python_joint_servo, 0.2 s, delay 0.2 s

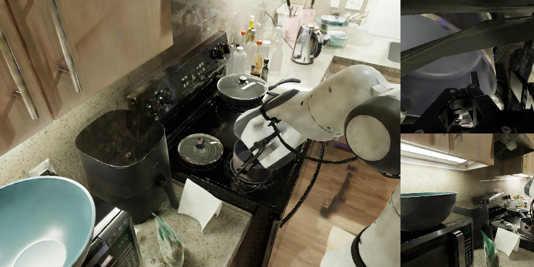R joints -47 4 24 -145 73 171 -97, 475 -242 133, 50 -3 -86, -6 100 -7, 45. Camera 110 444 923, 49 -59 -64, -77 -64 0
arm.servo_j([-0.822, 0.063, 0.423, -2.526, 1.267, 2.978, -1.687])
arm.gripper.move(0.045)

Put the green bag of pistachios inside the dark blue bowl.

arm.servo_j([-0.848, -0.237, 0.436, -2.628, 0.848, 2.775, -1.230])
arm.gripper.move(0.044)
